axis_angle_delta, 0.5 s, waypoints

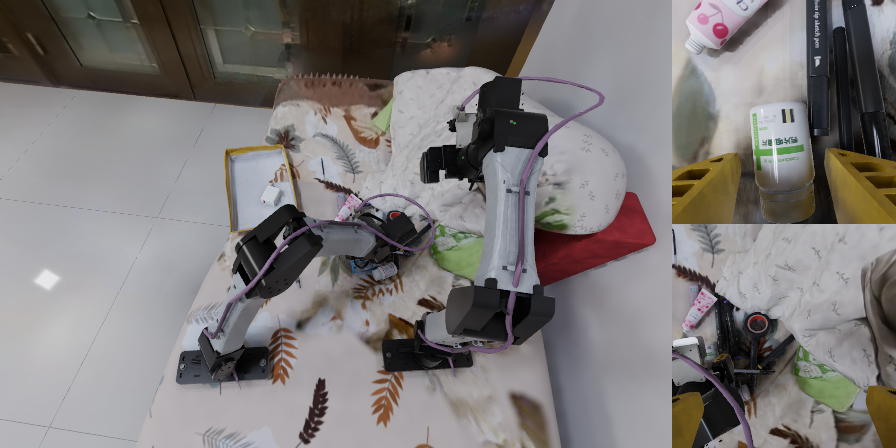R 283 -275 317, 48 -1 -88, -1 -100 0, 94. L 294 -107 23, 57 8 -82, 12 -99 -1, 49. Camera -179 -8 868, 54 -3 -84, -5 -100 0

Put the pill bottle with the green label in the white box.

right position: 0.0 0.0 0.0
left position: 0.0 0.0 -0.1; gripper: 3.2
